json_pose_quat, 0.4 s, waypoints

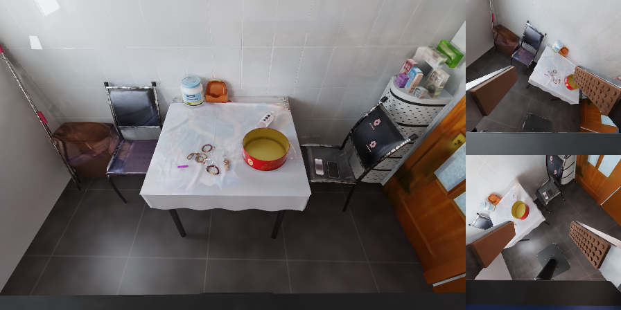R 246 -510 760, 55 0 -84, -54 -76 -36, 75. L 328 528 761, 78 -3 -62, 30 -86 41, 75. Base. Camera 26 1 1013, 66 1 -75, 0 -100 -1
{"right": {"position": [0.246, -0.510, 0.760], "rotation": [0.101, -0.899, 0.332, -0.267], "gripper": 0.075}, "left": {"position": [0.328, 0.528, 0.761], "rotation": [0.126, 0.870, 0.232, 0.416], "gripper": 0.075}, "base": [0.000, 0.000, 0.000]}

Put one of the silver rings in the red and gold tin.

{"right": {"rotation": [0.100, -0.899, 0.331, -0.267]}, "left": {"position": [0.327, 0.528, 0.760]}, "base": [0.020, 0.000, -0.035]}
